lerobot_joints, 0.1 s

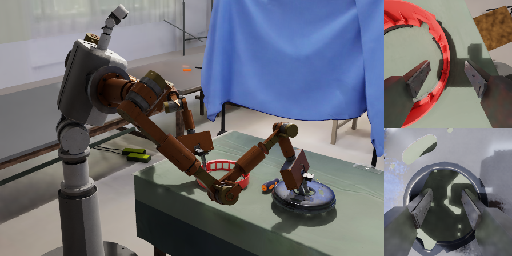R joints 151 -66 -82 -80 9 101 55, 785 -494 58, 35 -20 -91, -77 -61 -16, 36. L joints -2 95 -7 -84 -56 63 -20, 493 -163 71, 4 -47 -88, -100 -8 0, 44. Base. Head -17 48. Camera -224 -1735 884, 37 86 -34, 92 -40 0
{"right_j1.pos": 151.5, "right_j2.pos": -66.4, "right_j3.pos": -81.9, "right_j4.pos": -79.9, "right_j5.pos": 8.5, "right_j6.pos": 100.8, "right_j7.pos": 55.3, "right_grip.pos": 42, "left_j1.pos": -1.5, "left_j2.pos": 95.4, "left_j3.pos": -6.7, "left_j4.pos": -84.1, "left_j5.pos": -56.5, "left_j6.pos": 62.9, "left_j7.pos": -20.2, "left_grip.pos": 52, "forward.pos": 0.0, "left.pos": 0.0, "turn_left.pos": 0.0, "pan.pos": -16.6, "tilt.pos": 47.8}

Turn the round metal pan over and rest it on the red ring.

{"right_j1.pos": 152.3, "right_j2.pos": -66.1, "right_j3.pos": -81.9, "right_j4.pos": -80.5, "right_j5.pos": 8.6, "right_j6.pos": 102.3, "right_j7.pos": 55.1, "right_grip.pos": 90, "left_j1.pos": -3.2, "left_j2.pos": 94.8, "left_j3.pos": -6.4, "left_j4.pos": -85.3, "left_j5.pos": -57.8, "left_j6.pos": 62.9, "left_j7.pos": -21.3, "left_grip.pos": 53, "forward.pos": 0.0, "left.pos": 0.0, "turn_left.pos": 0.0, "pan.pos": -16.4, "tilt.pos": 47.8}
